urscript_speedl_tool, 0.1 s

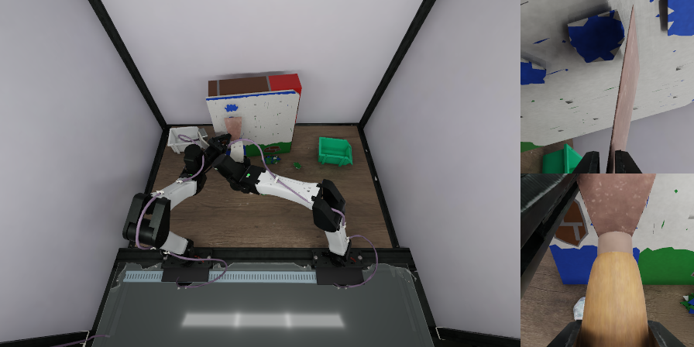R -102 718 516, -13 46 88, 99 1 14, 28. L -136 680 592, 59 -3 81, 23 -95 -20, 7. Camera 958, -1 85 52, 100 1 0

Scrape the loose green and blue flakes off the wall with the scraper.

speedl(in_tool([0.017, -0.008, 0.010, -0.02, 0.00, 0.03]), a=5) # right
rq_move(255) # right
speedl(in_tool([0.014, 0.008, 0.005, 0.00, 0.00, 0.00]), a=5) # left
rq_move(243) # left
